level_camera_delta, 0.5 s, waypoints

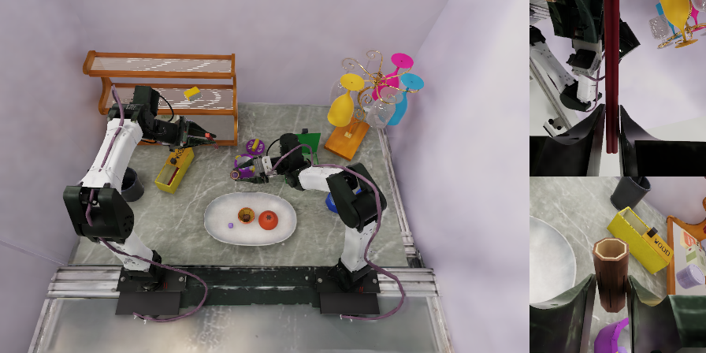R -48 832 466, -97 7 -23, -23 -51 82, 28. L -122 672 488, 86 49 13, 8 -37 92, 11. Camera 976, 4 87 48, 100 -5 0

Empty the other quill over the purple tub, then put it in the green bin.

R519523591475530499472 L564540512496522491489
